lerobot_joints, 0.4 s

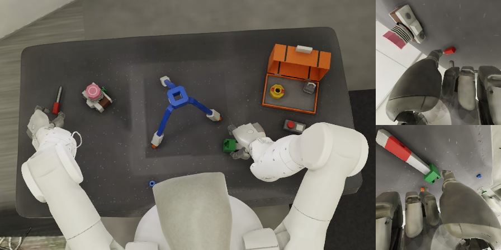R joints 129 -21 -83 124 -48 -44 -23, 361 -159 68, -2 16 -99, -100 8 3, 59, tips -55 -63 199, -52 -131 198, -23 -77 97, -4 -81 91, 15 -88 82. L joints 112 -24 -98 80 37 -34 9, 533 447 55, 43 -19 -88, 31 95 -5, 35, tips -46 75 198, -44 120 197, -21 75 100, -1 76 94, 18 83 84. Camera 75 26 1538, 24 -2 -97, -10 -100 0
{"right_j1.pos": 128.8, "right_j2.pos": -21.3, "right_j3.pos": -83.2, "right_j4.pos": 123.9, "right_j5.pos": -48.5, "right_j6.pos": -44.4, "right_j7.pos": -23.1, "right_grip.pos": 62, "right_thumb_x.pos": -55.0, "right_thumb_y.pos": -62.8, "right_thumb_z.pos": 198.8, "right_index_x.pos": -51.5, "right_index_y.pos": -131.4, "right_index_z.pos": 197.8, "right_middle_x.pos": -23.1, "right_middle_y.pos": -77.5, "right_middle_z.pos": 96.9, "right_ring_x.pos": -3.6, "right_ring_y.pos": -80.6, "right_ring_z.pos": 90.8, "right_little_x.pos": 15.4, "right_little_y.pos": -87.6, "right_little_z.pos": 81.9, "left_j1.pos": 112.4, "left_j2.pos": -24.1, "left_j3.pos": -97.8, "left_j4.pos": 80.2, "left_j5.pos": 37.5, "left_j6.pos": -34.1, "left_j7.pos": 9.0, "left_grip.pos": 36, "left_thumb_x.pos": -46.0, "left_thumb_y.pos": 75.4, "left_thumb_z.pos": 198.0, "left_index_x.pos": -43.8, "left_index_y.pos": 119.6, "left_index_z.pos": 197.4, "left_middle_x.pos": -20.5, "left_middle_y.pos": 75.3, "left_middle_z.pos": 100.5, "left_ring_x.pos": -1.0, "left_ring_y.pos": 76.0, "left_ring_z.pos": 94.4, "left_little_x.pos": 18.2, "left_little_y.pos": 82.8, "left_little_z.pos": 84.4}

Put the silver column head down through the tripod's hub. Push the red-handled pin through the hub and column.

{"right_j1.pos": 128.8, "right_j2.pos": -21.3, "right_j3.pos": -83.2, "right_j4.pos": 123.9, "right_j5.pos": -48.5, "right_j6.pos": -44.4, "right_j7.pos": -23.1, "right_grip.pos": 64, "right_thumb_x.pos": -55.1, "right_thumb_y.pos": -62.9, "right_thumb_z.pos": 198.8, "right_index_x.pos": -51.3, "right_index_y.pos": -130.9, "right_index_z.pos": 197.8, "right_middle_x.pos": -23.1, "right_middle_y.pos": -77.5, "right_middle_z.pos": 96.9, "right_ring_x.pos": -3.6, "right_ring_y.pos": -80.6, "right_ring_z.pos": 90.8, "right_little_x.pos": 15.4, "right_little_y.pos": -87.6, "right_little_z.pos": 81.9, "left_j1.pos": 110.6, "left_j2.pos": -24.8, "left_j3.pos": -96.8, "left_j4.pos": 78.9, "left_j5.pos": 38.4, "left_j6.pos": -36.1, "left_j7.pos": 10.2, "left_grip.pos": 38, "left_thumb_x.pos": -46.1, "left_thumb_y.pos": 75.5, "left_thumb_z.pos": 198.0, "left_index_x.pos": -43.7, "left_index_y.pos": 119.1, "left_index_z.pos": 197.3, "left_middle_x.pos": -20.6, "left_middle_y.pos": 75.3, "left_middle_z.pos": 100.4, "left_ring_x.pos": -1.0, "left_ring_y.pos": 76.1, "left_ring_z.pos": 94.3, "left_little_x.pos": 18.2, "left_little_y.pos": 82.8, "left_little_z.pos": 84.4}
